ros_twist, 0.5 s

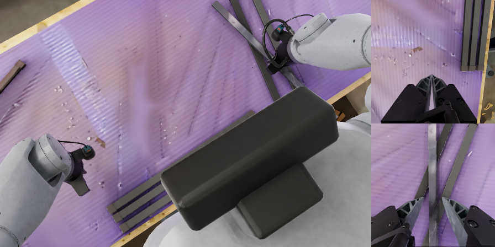R 271 -376 37, 25 4 -97, 18 -98 0, 40. L 283 223 84, 1 -9 -100, -100 -3 0, 0. Camera 59 53 1147, 17 -11 -98, -54 -84 0

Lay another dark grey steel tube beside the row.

right_twist: {linear: {x: 0.001, y: -0.001, z: -0.016}, angular: {x: 0.00, y: -0.01, z: 0.00}}
right_gripper: {position: 0.000}
left_twist: {linear: {x: 0.000, y: 0.000, z: 0.000}, angular: {x: 0.00, y: 0.00, z: 0.00}}
left_gripper: {position: 0.000}
